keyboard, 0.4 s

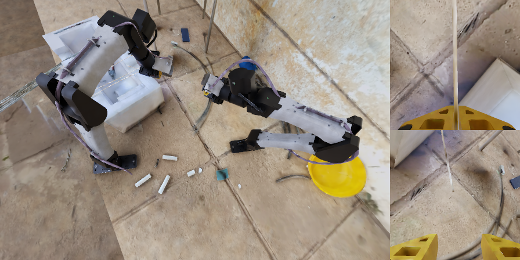R 98 454 346, -59 51 63, 34 -54 77, 32. L -126 491 428, 28 94 18, -22 24 -94, 1. Camera 702, 8 95 31, 100 -9 0

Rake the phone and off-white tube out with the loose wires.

R> a4 f2 s1 q2 l2 L> d12 s1 e2 x1
